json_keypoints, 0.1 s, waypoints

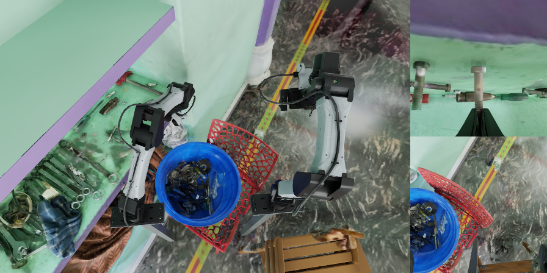R 269 -326 306, 48 0 -88, -2 -100 -2, 98. L 451 203 50, 24 72 -65, -95 32 0, 6. Camera -194 15 946, 49 -3 -87, -8 -100 -1
{"right": {"points": [211.7, -326.2, 410.8, 270.7, -266.9, 306.5, 268.0, -385.0, 304.7]}, "left": {"points": [422.0, 116.8, 128.0, 438.3, 207.1, 49.7, 462.8, 198.9, 49.6]}}

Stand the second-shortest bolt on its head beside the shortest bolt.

{"right": {"points": [211.7, -326.2, 411.0, 270.8, -266.8, 306.7, 268.1, -385.0, 304.9]}, "left": {"points": [417.2, 109.1, 118.3, 442.4, 207.2, 53.2, 461.2, 200.3, 53.2]}}
